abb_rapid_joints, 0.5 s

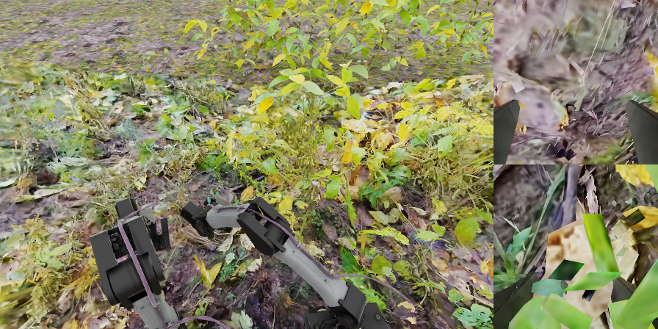R joints 47 156 117 -37 60 76, 455 67 70, 72 -50 -48, -59 -81 -4, 58. L joints 21 95 48 -20 11 12, 302 323 139, 42 -3 -91, 10 -99 8, 86. Camera -197 80 987, 71 -10 -69, -14 -99 0
T_ROB_R: MoveAbsJ [47.1,155.6,116.6,-36.6,60.4,76.1], vmax, fine, tool0;
T_ROB_R: g_MoveTo 58.0;
T_ROB_L: MoveAbsJ [21.1,94.7,47.9,-20.3,10.5,12.4], vmax, fine, tool0;
T_ROB_L: g_MoveTo 85.8;

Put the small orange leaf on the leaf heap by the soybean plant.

T_ROB_R: MoveAbsJ [40.9,161.5,118.8,-25.7,60.8,64.0], vmax, fine, tool0;
T_ROB_R: g_MoveTo 51.3;
T_ROB_L: MoveAbsJ [22.4,92.1,49.6,-20.0,8.1,13.6], vmax, fine, tool0;
T_ROB_L: g_MoveTo 86.7;
